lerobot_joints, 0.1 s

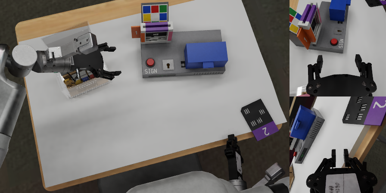R joints -63 37 -34 -122 64 -68 -15, 158 -265 32, 88 -33 -33, -46 -45 -77, 16. L joints -60 40 66 -76 -40 12 -64, 464 29 156, -4 -87 -50, -100 5 0, 68. Camera 116 32 1058, 24 -7 -97, -27 -96 0
{"right_j1.pos": -63.1, "right_j2.pos": 36.6, "right_j3.pos": -34.4, "right_j4.pos": -122.2, "right_j5.pos": 64.2, "right_j6.pos": -67.6, "right_j7.pos": -14.7, "right_grip.pos": 23, "left_j1.pos": -59.7, "left_j2.pos": 39.8, "left_j3.pos": 66.4, "left_j4.pos": -75.7, "left_j5.pos": -40.3, "left_j6.pos": 11.7, "left_j7.pos": -64.4, "left_grip.pos": 98}

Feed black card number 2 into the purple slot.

{"right_j1.pos": -65.2, "right_j2.pos": 29.4, "right_j3.pos": -31.1, "right_j4.pos": -119.2, "right_j5.pos": 85.0, "right_j6.pos": -67.6, "right_j7.pos": 9.7, "right_grip.pos": 23, "left_j1.pos": -59.7, "left_j2.pos": 39.8, "left_j3.pos": 66.4, "left_j4.pos": -75.7, "left_j5.pos": -40.3, "left_j6.pos": 11.7, "left_j7.pos": -64.4, "left_grip.pos": 100}
